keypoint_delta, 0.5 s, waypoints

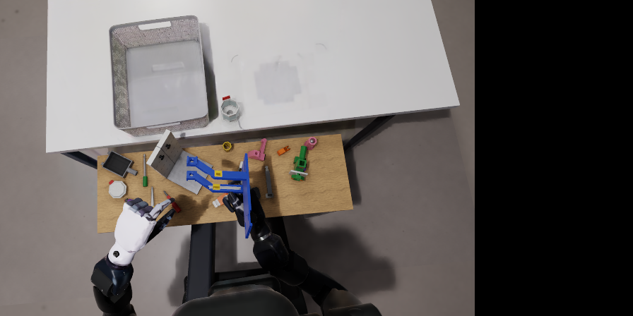R -21 826 113, -25 -88 40, -4 42 90, 19, tips -54 91 159, -59 133 171, -48 91 112, -66 101 104, -85 106 97. L -155 786 66, 68 40 62, 13 -89 43, 38, tips -5 90 163, -6 152 170, 13 109 112, 26 107 111, 47 108 113. Camera 1061, -1 97 22, 100 1 0

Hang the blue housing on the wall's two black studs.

R500500500499508517501492483t500500500m500500500 L556529538501508493505483507t500504499i500495499
